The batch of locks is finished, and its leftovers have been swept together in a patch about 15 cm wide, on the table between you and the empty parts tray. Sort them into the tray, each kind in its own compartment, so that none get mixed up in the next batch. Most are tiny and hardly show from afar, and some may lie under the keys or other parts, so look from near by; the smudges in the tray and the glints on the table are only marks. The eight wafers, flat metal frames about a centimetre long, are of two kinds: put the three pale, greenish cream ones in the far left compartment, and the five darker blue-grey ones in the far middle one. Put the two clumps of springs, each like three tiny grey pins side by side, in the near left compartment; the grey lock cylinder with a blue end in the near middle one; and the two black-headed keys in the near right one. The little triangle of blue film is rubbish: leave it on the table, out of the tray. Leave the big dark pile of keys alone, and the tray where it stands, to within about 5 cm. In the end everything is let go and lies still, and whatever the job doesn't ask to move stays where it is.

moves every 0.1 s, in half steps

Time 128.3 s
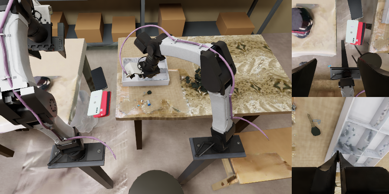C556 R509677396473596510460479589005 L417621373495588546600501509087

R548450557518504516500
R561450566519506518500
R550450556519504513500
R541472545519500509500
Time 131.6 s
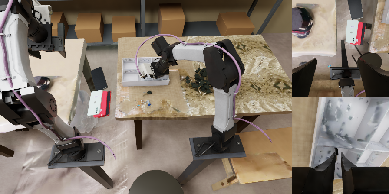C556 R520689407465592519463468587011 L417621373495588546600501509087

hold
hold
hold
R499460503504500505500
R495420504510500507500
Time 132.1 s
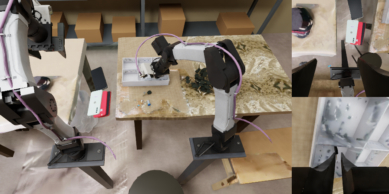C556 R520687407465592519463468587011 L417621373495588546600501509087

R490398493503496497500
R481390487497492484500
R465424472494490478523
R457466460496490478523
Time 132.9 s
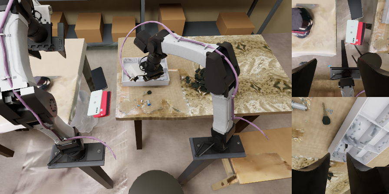C556 R511671389483598507446485583033 L417621373495588546600501509087

R474552463490500474500
R481562478491502476500
R491568489491502476500
R496564491492502477500
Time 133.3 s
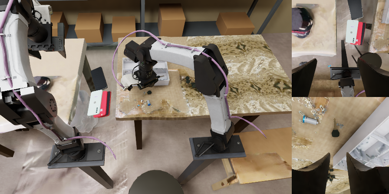C556 R508678383493600502443494582033 L417621373495588546600501509087

R497544497494502483500
R496538502497504488500
R499536507498504492500
R501540506498504492500
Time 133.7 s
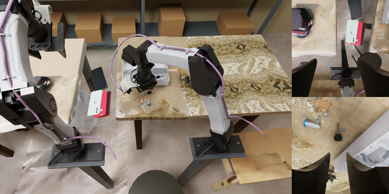C556 R507681383497600501442497582033 L417621373495588546600501509087

R502544504497504493500
R505548502496504491500
R510552498493504490500
R511556495492504488500
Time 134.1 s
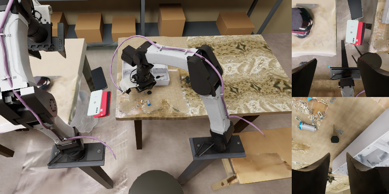C556 R506683384496600502442496581033 L417621373495588546600501509087

R511552495492504488500
R511546495492504488500
R511540495493504490500
R512538497495504489500
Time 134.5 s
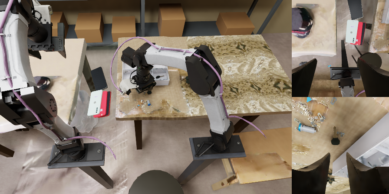C556 R507684383497600502442497582033 L417621373495588546600501509087

R511538495495504489500
R511538495495504489500
R509532496494504492500
R505518497497502495500
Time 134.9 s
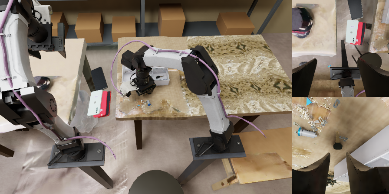C556 R508689383501600499443501582033 L417621373495588546600501509087

R503504501
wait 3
R499508498
R499514498
R500520496
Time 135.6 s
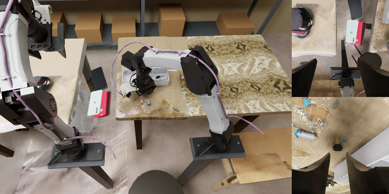C556 R508690383501600499444501583033 L417621373495588546600501509087

R500516496
R500516496
R499518498
R502520499
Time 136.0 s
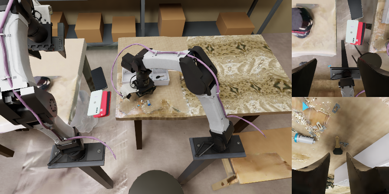C556 R508693383501600500444501583033 L417621373495588546600501509087

R502518499
R501512497
R500506500
R502506499
R502504499
R502506499
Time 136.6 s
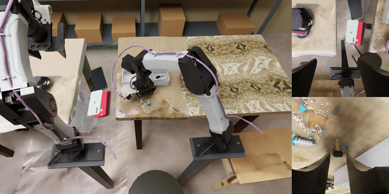C556 R508694383501600500444501583033 L417621373495588546600501509087

R502504499
R502504499
R502504499
R502504499
R501504497
R501504497
R501504497
R501504497
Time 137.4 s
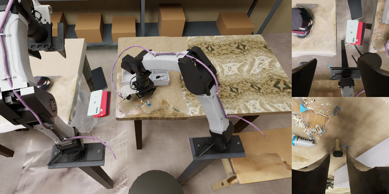C556 R508694383502600500443501582033 L417621373495588546600501509087

R500504496
R498504496498500501494
R499502498496500502494
R501502497496500502488
R501502493496500500488
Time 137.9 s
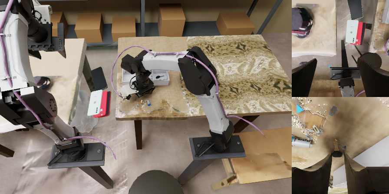C556 R507694383501600502443499582023 L417621373495588546600501509087

R501502493496500500488
R501502493494500501489
R501502493494500501494
R501502493494500501494
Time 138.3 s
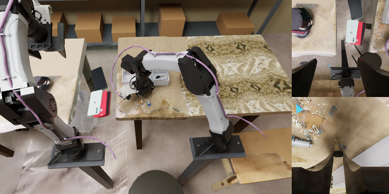C556 R507694384501600502443499582020 L417621373495588546600501509087

R501502493494500501494
R499502494496500502504
R499502494
R499502494
R499502494
R499502494
R499502494
R490460502503500512500
R480420509512500521500
R477392508511500519500
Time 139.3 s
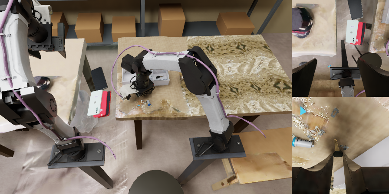C556 R507694383499600500443500582020 L417621373495588546600501509087

R481364511514500516500
R492358539516510515500
R502362561518518516500
R528392580514530511500
